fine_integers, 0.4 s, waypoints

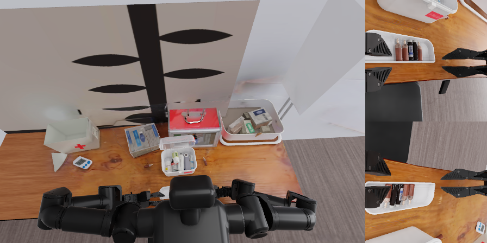R 188 -38 74, 8 72 -69, 98 6 17, 19. L 180 141 76, 17 -70 -69, -98 -6 -18, 19. Camera -101 27 1339, 54 -2 -84, -5 -100 -1
18792,-3791,7361,-16733,-19078,-8803,1882,17986,14121,7577,18060,-18287,9433,1932

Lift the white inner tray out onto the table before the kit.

18643,-4861,8566,-16722,-19180,-8810,1996,17405,15036,8677,18039,-18332,9303,2028
